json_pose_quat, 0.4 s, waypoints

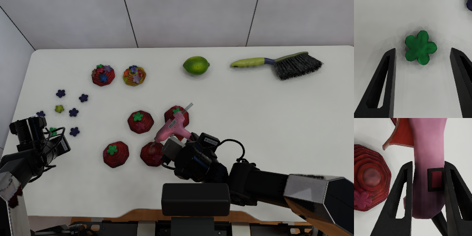R 253 3 130, 76 29 -59, 64 -50 58, 24. L 259 414 50, 45 23 -86, 45 -89 0, 42. Camera -13 -1 846, 42 6 -91, 2 -100 -5
{"right": {"position": [0.253, 0.003, 0.130], "rotation": [0.099, 0.745, 0.488, 0.444], "gripper": 0.024}, "left": {"position": [0.259, 0.414, 0.050], "rotation": [0.062, -0.939, -0.221, -0.256], "gripper": 0.042}}

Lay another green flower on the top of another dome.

{"right": {"position": [0.253, 0.002, 0.119], "rotation": [0.099, 0.745, 0.487, 0.445], "gripper": 0.000}, "left": {"position": [0.259, 0.415, 0.030], "rotation": [0.062, -0.937, -0.234, -0.251], "gripper": 0.043}}
